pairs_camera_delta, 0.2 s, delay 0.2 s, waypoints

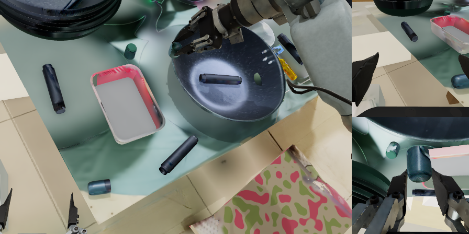R 3 -161 749, -71 26 65, 12 96 -25, 28. L -226 128 547, -13 -73 67, 95 11 30, 92. Camera 701, 30 -45 -84

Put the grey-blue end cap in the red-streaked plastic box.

R: position x=-64 y=+20 z=-19 rotation rx=-7.9 ry=-2.9 rz=+7.1 grip=-12
